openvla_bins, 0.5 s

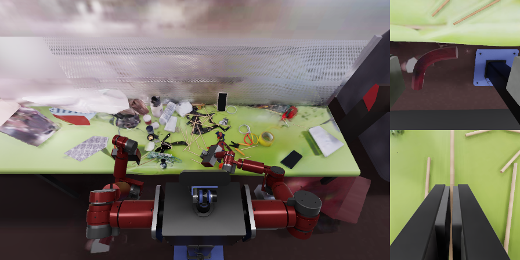R 53 183 1405, -55 16 82, 47 -75 46, 2. L -402 204 1289, 2 55 83, 100 -1 -1, 78. Camera 1314, 0 -57 -82

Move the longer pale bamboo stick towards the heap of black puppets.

113 136 153 131 117 109 0 128 128 128 128 128 128 254
